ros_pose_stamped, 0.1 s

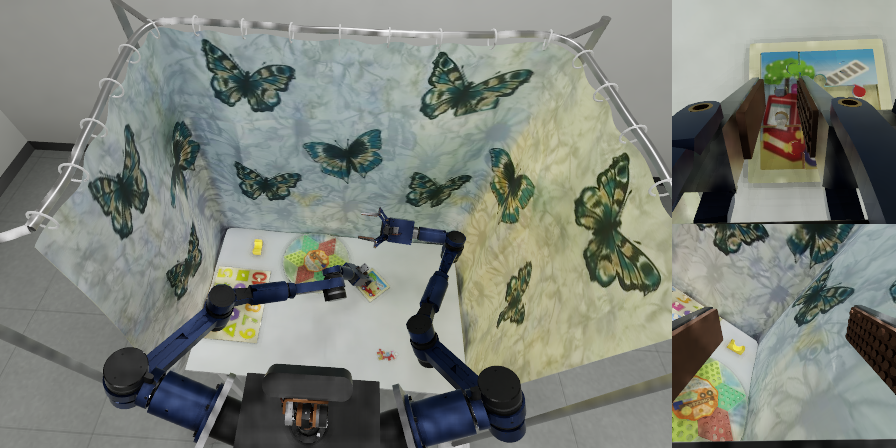R 586 -105 325, 11 99 -1, 75 -7 66, 75. L 540 -155 30, 38 -42 -82, -75 -66 -1, 21. Camera -146 -44 1390, 57 2 -82, 6 -100 2
right_pose: {position: {x: 0.5860, y: -0.1048, z: 0.3251}, orientation: {x: -0.330, y: -0.631, z: -0.654, w: 0.253}}
right_gripper: {position: 0.0749}
left_pose: {position: {x: 0.5401, y: -0.1549, z: 0.0299}, orientation: {x: 0.870, y: -0.394, z: 0.272, w: 0.118}}
left_gripper: {position: 0.0214}

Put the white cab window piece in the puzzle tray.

right_pose: {position: {x: 0.5843, y: -0.1024, z: 0.3237}, orientation: {x: -0.330, y: -0.631, z: -0.654, w: 0.256}}
right_gripper: {position: 0.0753}
left_pose: {position: {x: 0.5394, y: -0.1559, z: 0.0271}, orientation: {x: 0.870, y: -0.395, z: 0.271, w: 0.118}}
left_gripper: {position: 0.0181}
